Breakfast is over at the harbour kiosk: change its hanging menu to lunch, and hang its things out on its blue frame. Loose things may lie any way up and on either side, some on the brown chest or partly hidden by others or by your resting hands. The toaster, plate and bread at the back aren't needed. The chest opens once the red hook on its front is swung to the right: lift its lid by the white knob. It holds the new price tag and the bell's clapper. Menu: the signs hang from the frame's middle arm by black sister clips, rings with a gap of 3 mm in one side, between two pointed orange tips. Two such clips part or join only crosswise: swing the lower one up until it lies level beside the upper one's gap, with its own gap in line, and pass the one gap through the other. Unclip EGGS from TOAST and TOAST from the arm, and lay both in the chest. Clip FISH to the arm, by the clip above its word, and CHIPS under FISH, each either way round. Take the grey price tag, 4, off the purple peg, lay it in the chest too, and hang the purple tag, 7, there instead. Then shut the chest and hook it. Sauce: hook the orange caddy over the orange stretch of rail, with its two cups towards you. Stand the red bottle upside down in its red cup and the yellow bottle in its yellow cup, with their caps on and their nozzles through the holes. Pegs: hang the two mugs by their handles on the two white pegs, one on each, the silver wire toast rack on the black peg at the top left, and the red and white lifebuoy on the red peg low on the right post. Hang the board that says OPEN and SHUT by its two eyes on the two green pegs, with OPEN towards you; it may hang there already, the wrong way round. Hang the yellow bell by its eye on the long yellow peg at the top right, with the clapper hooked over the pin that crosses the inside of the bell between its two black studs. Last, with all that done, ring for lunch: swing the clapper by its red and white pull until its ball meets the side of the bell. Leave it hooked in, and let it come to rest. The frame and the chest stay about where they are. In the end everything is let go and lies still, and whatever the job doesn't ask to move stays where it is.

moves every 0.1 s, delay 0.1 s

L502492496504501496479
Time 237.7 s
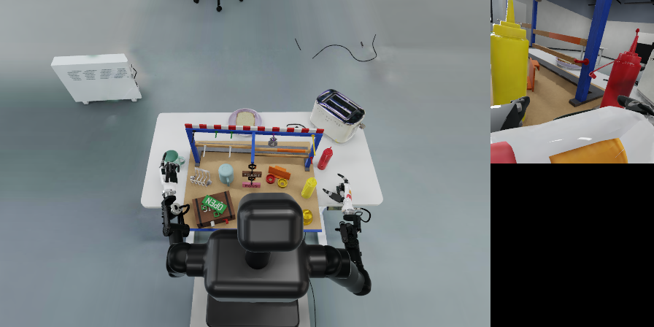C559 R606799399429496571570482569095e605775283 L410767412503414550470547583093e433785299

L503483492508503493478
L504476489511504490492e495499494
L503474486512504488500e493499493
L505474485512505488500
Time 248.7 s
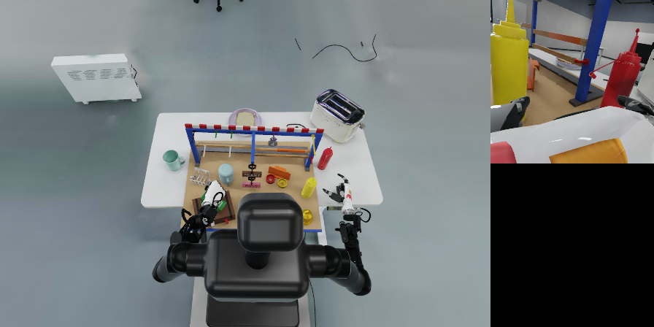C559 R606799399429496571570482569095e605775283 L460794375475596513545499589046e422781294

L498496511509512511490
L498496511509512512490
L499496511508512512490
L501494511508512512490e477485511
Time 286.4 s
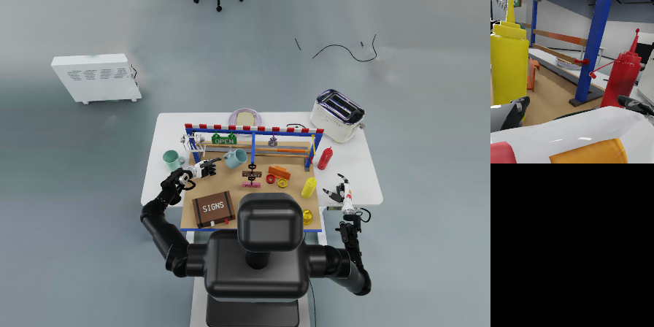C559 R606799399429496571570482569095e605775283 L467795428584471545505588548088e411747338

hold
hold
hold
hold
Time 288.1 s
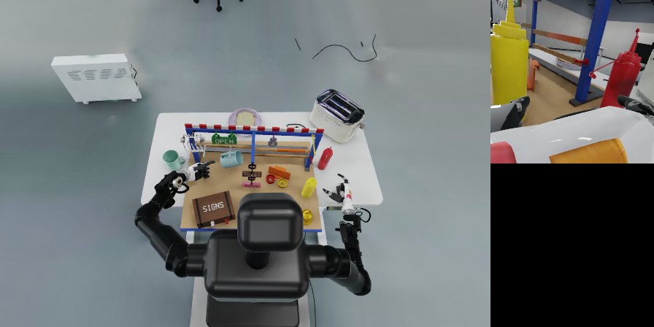C559 R606799399429496571570482569095e605775283 L456796423586477545498587549088e405744334

L474489492504502517500
L475488494505502518500
L475489495505502518500
L475492496504503518500
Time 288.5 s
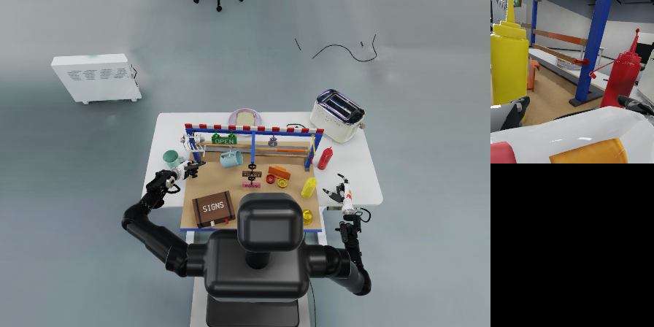C559 R606799399429496571570482569095e605775283 L446792421590494542480581554088e399737330

L475492497504503519500
L476493499505502518500
L476494500505502518500
L476497501504503518500
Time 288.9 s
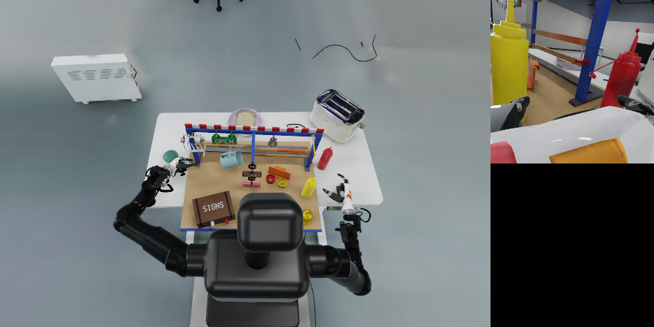C559 R606799399429496571570482569095e605775283 L435789420590517540461569560088e396730327

L475496502504503518500
L475498504503502518500
L475499505504502518500
L475501506504502518500
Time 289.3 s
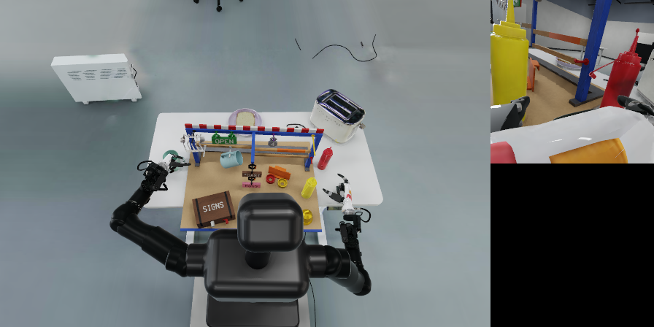C559 R606799399429496571570482569095e605775283 L423788421583541537445551566088e395726326

L473502507504502519500
L474503509504502519500
L475505509504502518500
L476507509505501517500
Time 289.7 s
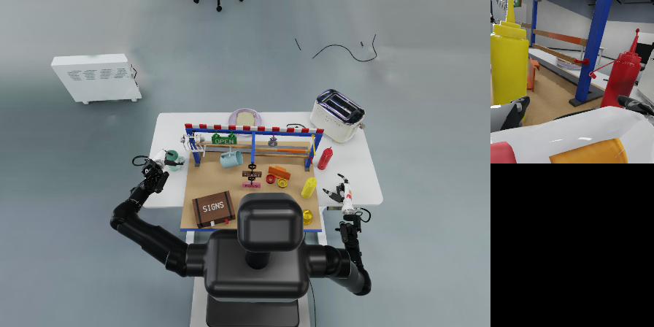C559 R606799399429496571570482569095e605775283 L411789425570560538436530570088e396725328

L478508509504501515500
L486507506502501510500
L488506505502500509500
L489506505503501509500
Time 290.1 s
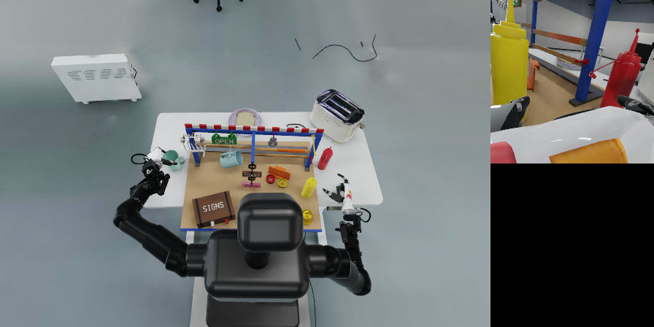C559 R606799399429496571570482569095e605775283 L404791428559570541432514572088e397726330

L490506504502501507500
L492506502501500506500
L496504501501500504500
L497504501501500503500
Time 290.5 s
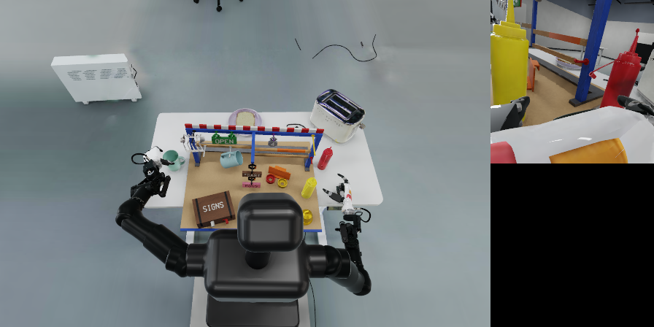C559 R606799399429496571570482569095e605775283 L400793429553573543432507573088e398727331

L494504502501500504500
L494504502501500504500
L495504502501500504500
L497504502501501503500
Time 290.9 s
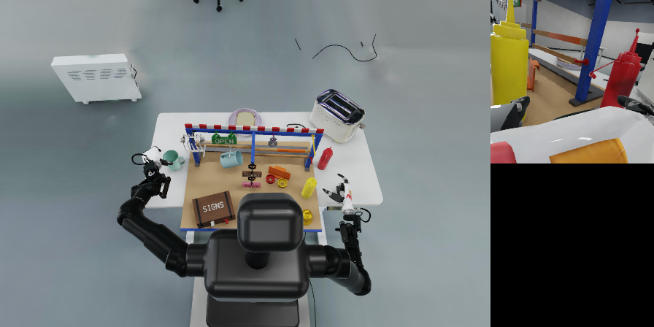C559 R606799399429496571570482569095e605775283 L398794430549575544431502572088e398728331

L499503501
hold
hold
hold
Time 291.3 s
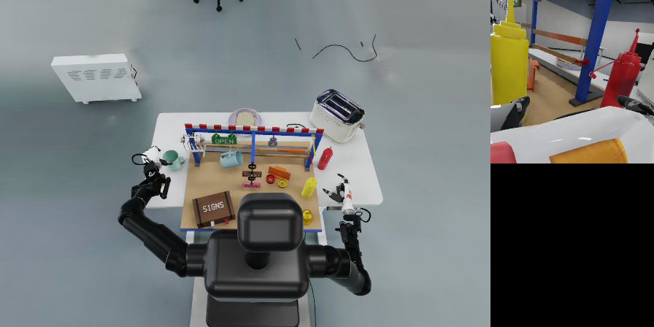C559 R606799399429496571570482569095e605775283 L398795430548576544432501573088e399729332

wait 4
L503505503
L506509506
L505507504
L504506503
L503507504
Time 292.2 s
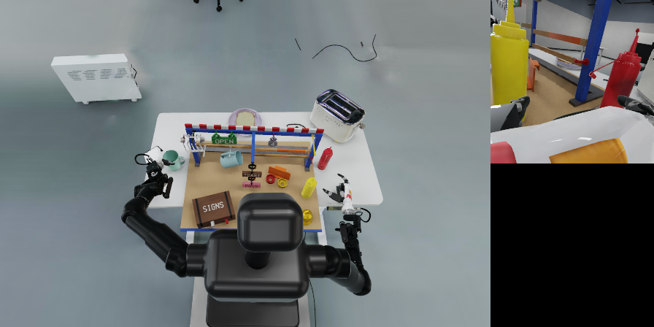C559 R606799399429496571570482569095e605775283 L399797432548576544432500573088e401731334

L505507504
L503504503
L503504502
L503505503
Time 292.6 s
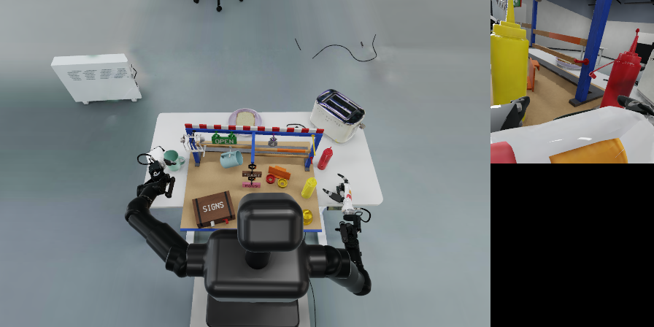C559 R606799399429496571570482569095e605775283 L401800433548576544432500573088e403733336

L503506503
L502504503
L501502501
hold
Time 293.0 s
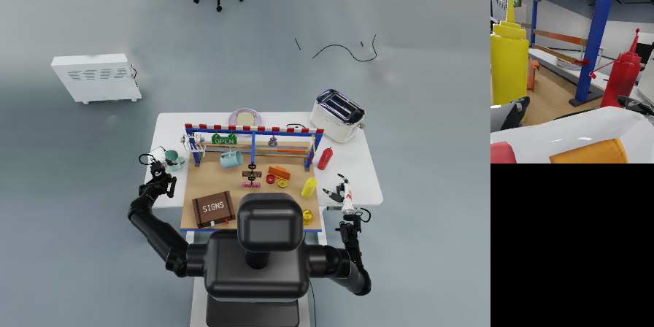C559 R606799399429496571570482569095e605775283 L402801434548576544432500573088e404734337

hold
hold
L500500500500499500460
L500500500500499500460
L501500500500500500460
